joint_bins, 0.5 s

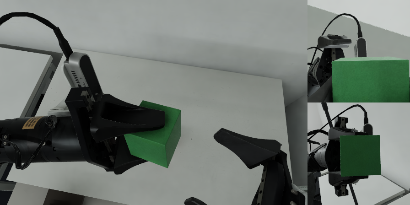R joints 4 55 -68 92 62 -59, 181 -79 508, 38 92 12, 90 -34 -28, 88. L joints -26 71 -83 -88 52 -36, 206 -4 519, 19 -98 11, 31 16 94, 48. Camera 144 -14 749, 41 7 -91, 18 -98 0

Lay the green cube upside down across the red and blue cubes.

153 142 119 129 111 115 255 128 128 128 128 128 128 17
